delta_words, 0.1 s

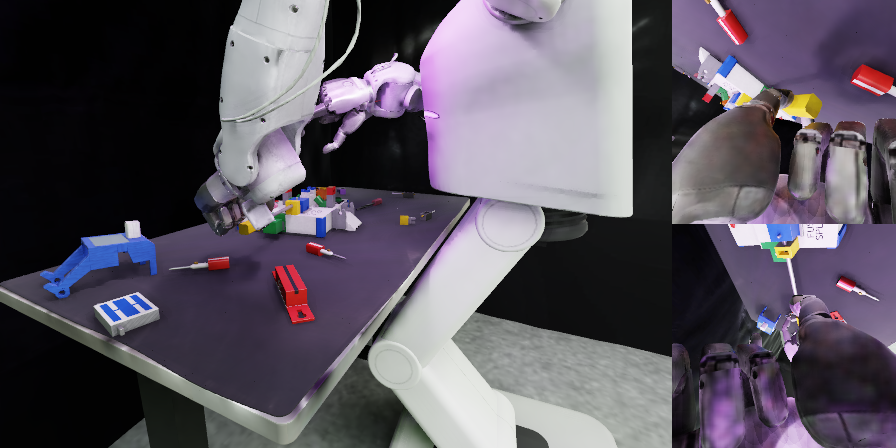R -47 19 788, -58 81 5, 79 55 27, 53, tips -44 -63 202, -42 -126 201, -18 -75 99, 1 -78 90, 19 -87 80. L -158 170 618, 13 85 51, -97 -1 25, 17, tips -41 83 194, -40 110 196, -17 75 101, 3 76 93, 21 82 84. Camera 243, 0 26 97, 100 0 0

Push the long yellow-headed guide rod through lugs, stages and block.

R right 0 open 2t500500500i500501500 L right 2 away 7 tipaway 0 close 17t500500500i500500500r500500500
